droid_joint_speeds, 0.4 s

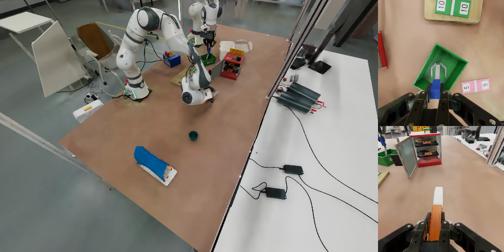R joints 36 37 -39 -117 90 106 -141, 585 -347 91, 12 80 -59, 99 -15 0, 24. L joints -12 -9 -38 -150 -7 141 48, 294 211 144, 0 0 -100, -100 1 0, 21. Camera 882 -1151 891, -31 49 -81, 86 51 -2

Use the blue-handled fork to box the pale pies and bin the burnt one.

[0.00, 0.00, 0.00, -0.01, 0.00, 0.00, 0.00, 1.00, -0.07, -0.31, 0.08, 0.11, -0.18, -0.39, 0.14, 1.00]
